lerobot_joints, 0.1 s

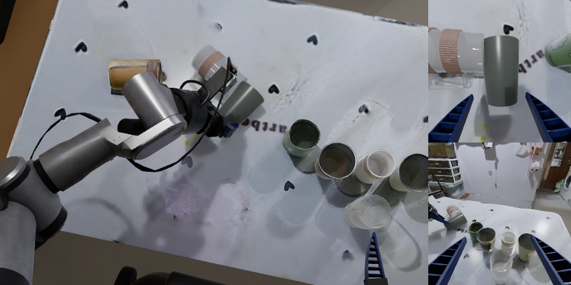R joints 57 -18 -24 -136 62 -36 2, 245 -316 281, 93 25 -26, 27 -96 3, 102. L joints -40 31 -42 -82 -133 -60 -103, 453 50 72, 31 -37 -87, -50 -85 19, 81. Camera 174 3 1061, 21 5 -98, 21 -98 0
{"right_j1.pos": 57.3, "right_j2.pos": -17.6, "right_j3.pos": -23.9, "right_j4.pos": -135.5, "right_j5.pos": 62.0, "right_j6.pos": -35.6, "right_j7.pos": 1.5, "right_grip.pos": 100, "left_j1.pos": -40.5, "left_j2.pos": 31.1, "left_j3.pos": -42.2, "left_j4.pos": -82.1, "left_j5.pos": -133.2, "left_j6.pos": -59.6, "left_j7.pos": -103.0, "left_grip.pos": 79}

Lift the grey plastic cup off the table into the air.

{"right_j1.pos": 57.3, "right_j2.pos": -17.6, "right_j3.pos": -23.9, "right_j4.pos": -135.5, "right_j5.pos": 62.0, "right_j6.pos": -35.6, "right_j7.pos": 1.5, "right_grip.pos": 100, "left_j1.pos": -41.2, "left_j2.pos": 29.4, "left_j3.pos": -42.6, "left_j4.pos": -79.1, "left_j5.pos": -133.4, "left_j6.pos": -58.3, "left_j7.pos": -102.2, "left_grip.pos": 78}
